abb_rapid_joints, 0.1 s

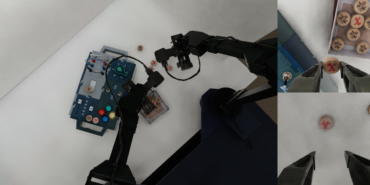R joints -3 3 47 -2 41 -65, 263 -306 85, -1 0 -100, 90 -43 0, 40. L joints -55 23 11 0 57 34, 242 -45 110, -1 1 -100, -100 -2 1, 24. Camera 163 16 904, 13 -11 -99, -66 -75 0
T_ROB_R: MoveAbsJ [-3.3,2.6,46.8,-1.6,41.0,-65.4], vmax, fine, tool0;
T_ROB_R: g_MoveTo 40.2;
T_ROB_L: MoveAbsJ [-54.5,22.5,11.1,-0.2,57.0,33.9], vmax, fine, tool0;
T_ROB_L: g_MoveTo 23.7;

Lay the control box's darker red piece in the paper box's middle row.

T_ROB_R: MoveAbsJ [-3.5,2.9,46.1,-1.3,41.3,-65.7], vmax, fine, tool0;
T_ROB_R: g_MoveTo 40.8;
T_ROB_L: MoveAbsJ [-56.6,23.5,13.3,-0.2,54.0,36.4], vmax, fine, tool0;
T_ROB_L: g_MoveTo 19.2;
